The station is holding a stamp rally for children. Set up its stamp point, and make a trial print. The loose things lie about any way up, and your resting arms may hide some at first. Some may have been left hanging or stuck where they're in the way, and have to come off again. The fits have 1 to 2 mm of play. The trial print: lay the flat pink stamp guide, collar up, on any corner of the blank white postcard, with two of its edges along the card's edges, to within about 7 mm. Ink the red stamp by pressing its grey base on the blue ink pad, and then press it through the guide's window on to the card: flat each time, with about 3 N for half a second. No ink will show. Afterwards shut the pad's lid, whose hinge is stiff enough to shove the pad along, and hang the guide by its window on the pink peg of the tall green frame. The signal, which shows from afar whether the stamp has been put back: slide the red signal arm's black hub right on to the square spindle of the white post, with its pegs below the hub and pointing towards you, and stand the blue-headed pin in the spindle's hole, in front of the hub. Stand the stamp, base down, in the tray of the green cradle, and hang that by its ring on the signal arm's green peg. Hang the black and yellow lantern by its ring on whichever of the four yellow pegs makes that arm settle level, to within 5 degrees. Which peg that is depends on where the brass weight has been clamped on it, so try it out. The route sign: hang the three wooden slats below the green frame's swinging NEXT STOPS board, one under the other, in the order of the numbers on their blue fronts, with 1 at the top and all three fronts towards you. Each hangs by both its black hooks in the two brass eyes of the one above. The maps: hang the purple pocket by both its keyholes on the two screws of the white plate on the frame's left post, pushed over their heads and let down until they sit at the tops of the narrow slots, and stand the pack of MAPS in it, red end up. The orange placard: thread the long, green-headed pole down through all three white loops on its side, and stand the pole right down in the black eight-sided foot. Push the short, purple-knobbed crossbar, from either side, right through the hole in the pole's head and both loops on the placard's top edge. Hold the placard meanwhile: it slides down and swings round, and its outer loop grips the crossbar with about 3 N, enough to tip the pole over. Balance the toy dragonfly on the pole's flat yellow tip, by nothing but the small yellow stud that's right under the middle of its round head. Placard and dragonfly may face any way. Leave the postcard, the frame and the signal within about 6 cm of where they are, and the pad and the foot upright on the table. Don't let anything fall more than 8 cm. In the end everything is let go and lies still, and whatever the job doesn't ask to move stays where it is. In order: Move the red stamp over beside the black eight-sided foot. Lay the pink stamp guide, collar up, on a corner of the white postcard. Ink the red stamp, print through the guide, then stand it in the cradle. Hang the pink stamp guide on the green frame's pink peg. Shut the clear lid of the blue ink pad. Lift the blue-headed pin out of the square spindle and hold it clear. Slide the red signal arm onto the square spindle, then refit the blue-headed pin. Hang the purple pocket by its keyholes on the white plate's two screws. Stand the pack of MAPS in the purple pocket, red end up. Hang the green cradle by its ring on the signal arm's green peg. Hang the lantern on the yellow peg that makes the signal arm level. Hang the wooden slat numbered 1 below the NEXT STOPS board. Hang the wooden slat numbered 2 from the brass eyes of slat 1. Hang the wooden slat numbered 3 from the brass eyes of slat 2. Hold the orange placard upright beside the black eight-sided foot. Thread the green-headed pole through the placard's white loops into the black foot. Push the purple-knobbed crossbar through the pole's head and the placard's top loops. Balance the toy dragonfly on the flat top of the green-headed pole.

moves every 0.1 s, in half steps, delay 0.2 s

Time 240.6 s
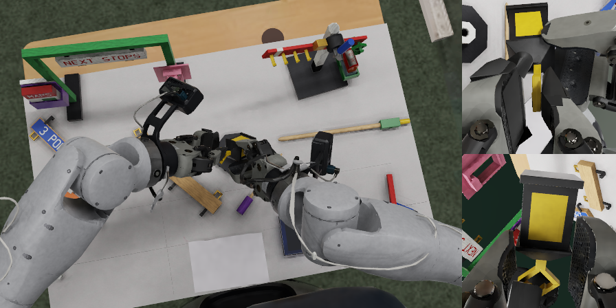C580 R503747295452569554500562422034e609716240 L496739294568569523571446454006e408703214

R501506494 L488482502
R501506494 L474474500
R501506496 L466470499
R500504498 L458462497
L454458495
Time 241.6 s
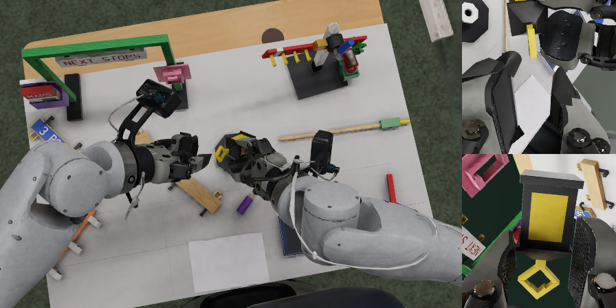C580 R503746295452568555500563422034e609716240 L489731291568570522570446454017e403699210

L493496505
L495498505
L497498504
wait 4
R505500509500512512490
R511502520499524522490
R518508527496528524490
R520508529498528526490
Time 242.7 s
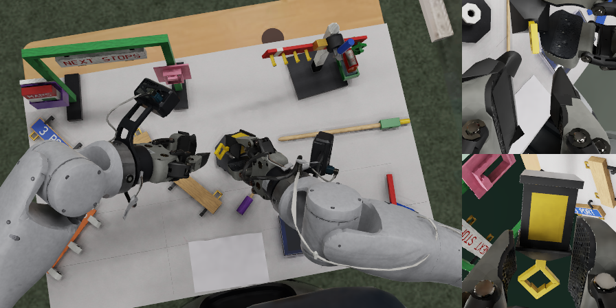C580 R503746297451566558491562422034e609717238 L488731291568570523571446454017e402699210

R521508532498528526490
R523510532498528524490
R523508536498528524490
R521508536498528526490
R520508538498528528490
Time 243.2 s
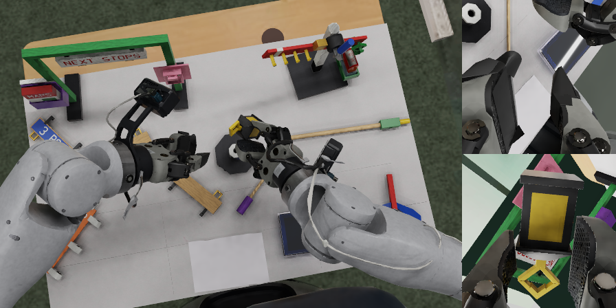C580 R507747304453556568461556427034e611719231 L488731291568570523571446454017e402699210

R522508538496528526490
R522508538496528526490e475524468
R520506538498528526490e471526467
R521508534498530528490
R517506531498528526490
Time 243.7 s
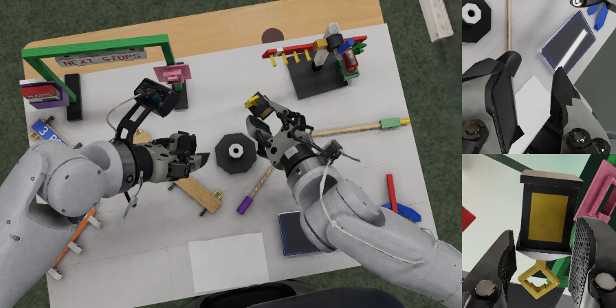C580 R514748315460546579430540441034e608723224 L488731291568570523571446454017e402699210

R509506520497516516490
R506504515498514514490
R509500518499516516490
R508502515499516516490
R506502513498512510490
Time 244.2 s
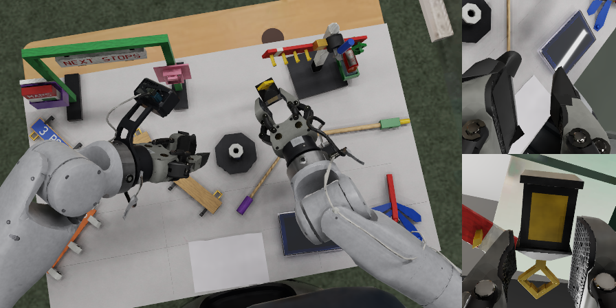C580 R517749321467541585415527455034e603727220 L488731291568570523571446454017e402699210

R504502511498512510490
R506498513500514514490
R504500513499514516490
R506502511498514514490
R503502507499508508490
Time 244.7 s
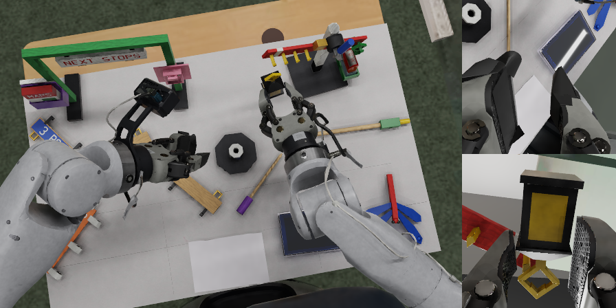C580 R519750325473538589408516465034e598729218 L488731291568570523571446454017e402699210

hold
hold
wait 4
R502494500
R504490501502500500490
R501492508
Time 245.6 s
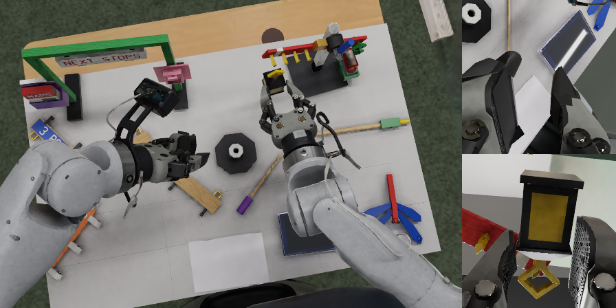C580 R520750326476537590405510471034e595730217 L488731291568570523571446454017e402699210

R497498518
R494498523
R494496523
R496498514
R496498512
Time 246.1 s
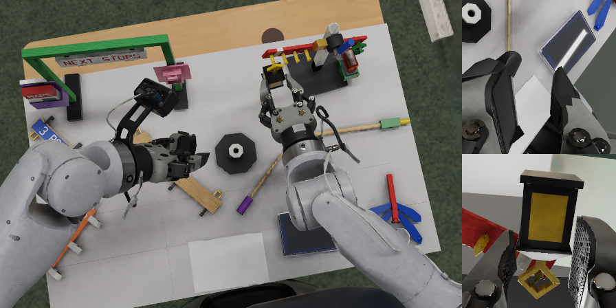C580 R520749329476536590405511471034e594730218 L488731291568570523571446454017e402699210

R496498514
R496498515
R496502510
R497508504
R500512500
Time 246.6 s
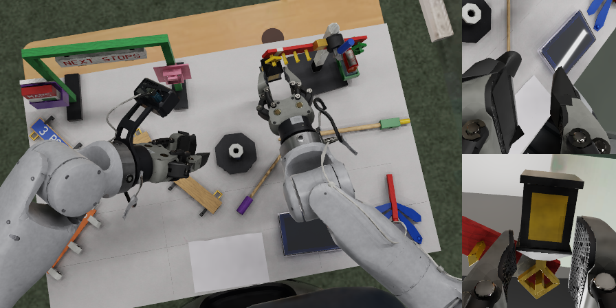C580 R519749332477536590405511471034e592730220 L488731291568570523571446454017e402699210

R500508500
R500504500
hold
hold
hold
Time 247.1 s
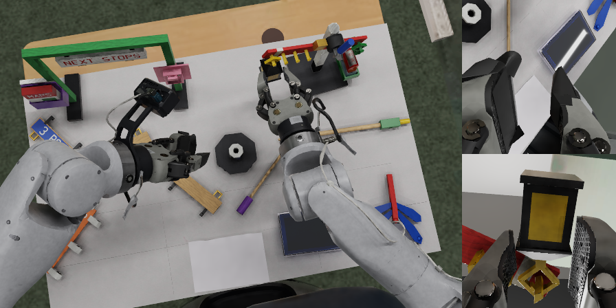C580 R519751333477536590405511471034e592730220 L488731291568570523571446454017e402699210

hold
R498508500
R498514500
R498520498
R498522498
R498524498
R498522498
R501522496
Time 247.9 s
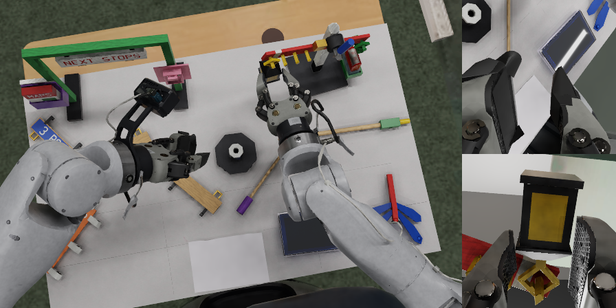C580 R519754333476535591405511471034e591731220 L488731291568570523571446454017e402699210

R500522498
R500514498
R500512498
R502514498
R502516498
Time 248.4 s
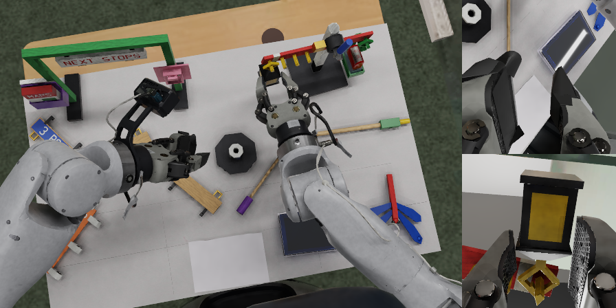C580 R519758333476536590405511471034e590731219 L488731291568570523571446454017e402699210

R502516498
R502514500
R502514498
R502508498500502500519
R500504498500502500519
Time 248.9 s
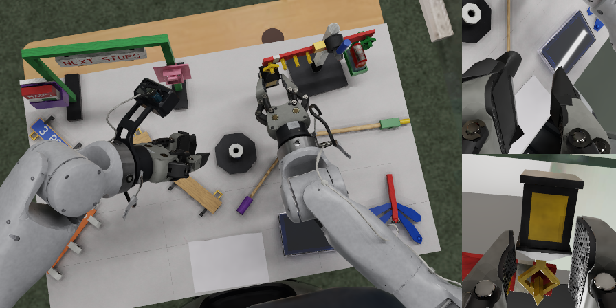C580 R519761333476536590405511471034e590731219 L488731291568570523571446454017e402699210

R500502500500500500515
hold
hold
hold
hold
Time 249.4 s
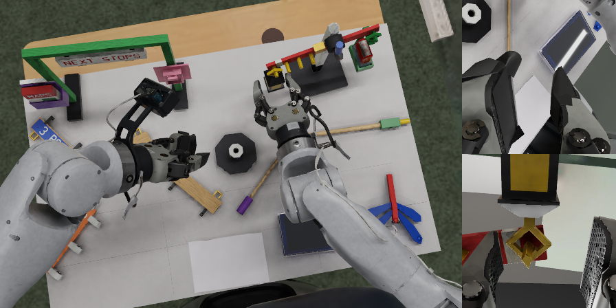C580 R519762333477535591405510471051e590731218 L488731291568570523571446454017e402699210

hold
hold
hold
hold
hold
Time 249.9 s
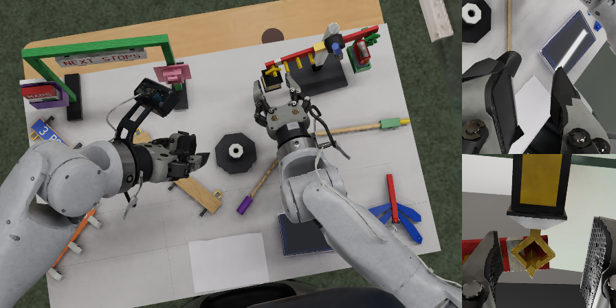C580 R519762333477535591405510471051e590731218 L488731291568570523571446454017e402699210

R502498490
R503494482
R506490473
R507488469
R504492476
